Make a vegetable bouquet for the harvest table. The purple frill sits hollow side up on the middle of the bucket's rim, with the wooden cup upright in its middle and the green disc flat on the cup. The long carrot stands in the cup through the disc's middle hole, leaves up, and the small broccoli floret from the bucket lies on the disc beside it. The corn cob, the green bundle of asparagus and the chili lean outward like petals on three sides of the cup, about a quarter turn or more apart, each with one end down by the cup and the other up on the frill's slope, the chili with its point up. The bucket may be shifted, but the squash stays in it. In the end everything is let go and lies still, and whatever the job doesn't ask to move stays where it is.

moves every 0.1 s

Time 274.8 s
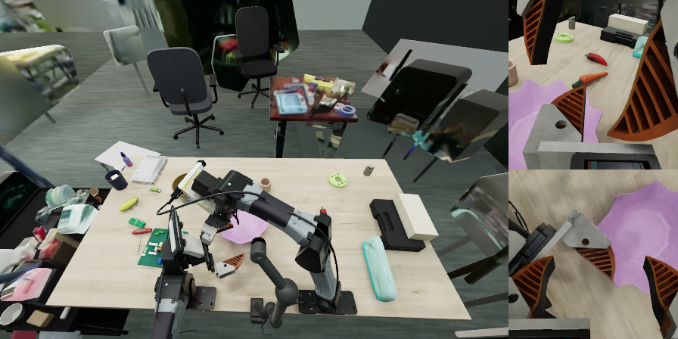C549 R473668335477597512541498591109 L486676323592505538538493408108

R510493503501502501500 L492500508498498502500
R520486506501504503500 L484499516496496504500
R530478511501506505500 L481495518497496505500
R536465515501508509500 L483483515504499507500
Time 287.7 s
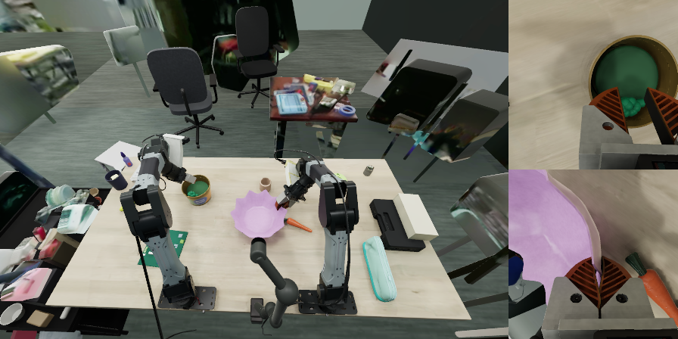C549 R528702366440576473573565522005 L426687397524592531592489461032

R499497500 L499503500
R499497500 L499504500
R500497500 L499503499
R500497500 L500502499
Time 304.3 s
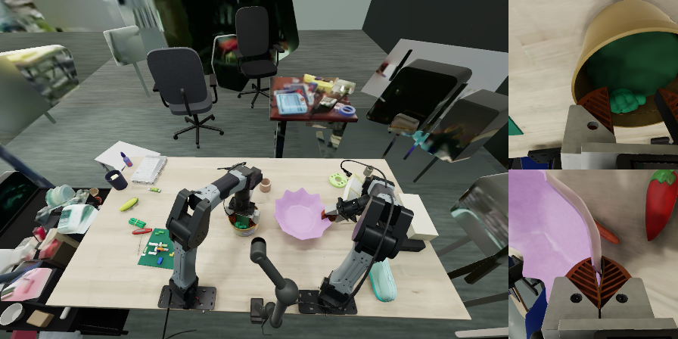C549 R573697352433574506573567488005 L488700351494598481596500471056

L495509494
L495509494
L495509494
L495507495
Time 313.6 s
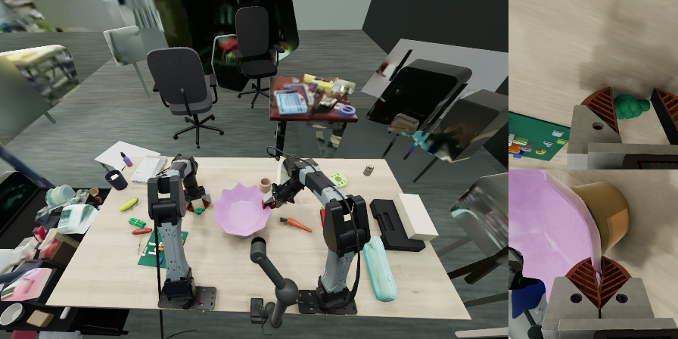C549 R512687359436575486574566512005 L434717377506598479595501532048

R500502500
R500502500
R500502500
R500502500
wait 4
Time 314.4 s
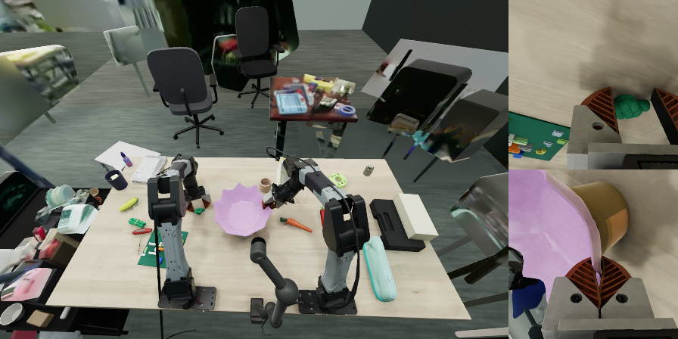C549 R512688359436575486574566511005 L434717377506598479595501532048

R500500500500500500540 L500500500500500500522
R500500500500500500540 L500500500500500500522
R501500500500500500540 L500500500500500500513
R500500500500500500522
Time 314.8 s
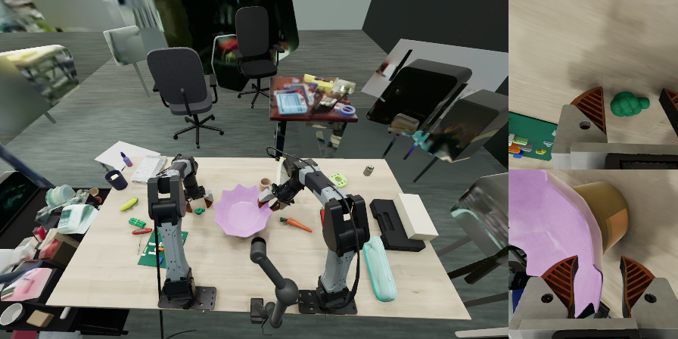C549 R512688359436575486574566511057 L434717377506598479595501532069

R500500500500500500514
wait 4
R507492502502502500500 L500489501504500501500
R514484503505504501500 L499478503507500501500
R525471507509508501500 L492462504509503503500
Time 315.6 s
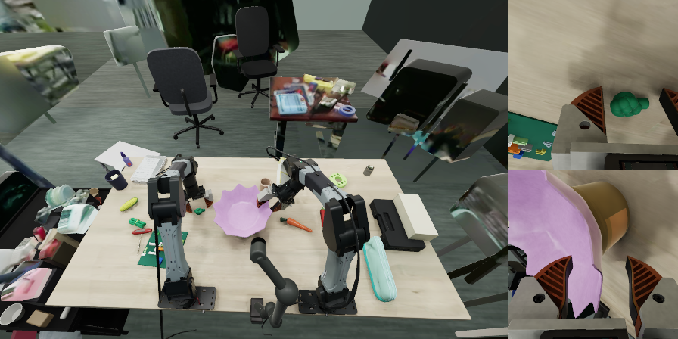C549 R513687359435575487574566511065 L434716378506598480595500531069

R534458510513510500500 L485446505511506505500
R530456522514509496500 L472446508511509506500
R521465531513506491500 L459455508510512508500
R514473542513505488500 L450466504506513509500
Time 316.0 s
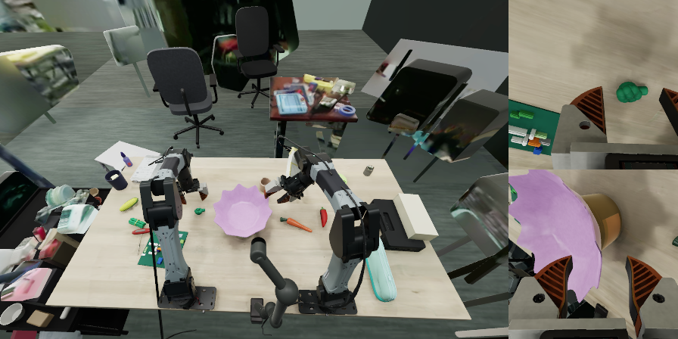C549 R520676365437578500577562512065 L428704381503599489597500524069

R511486532509504490500 L463476498503511508500
R508498532506504488509 L463480500503512508500
R504502535506504486509 L460483499502513509500
R500501544508504485500 L452482500502514510500
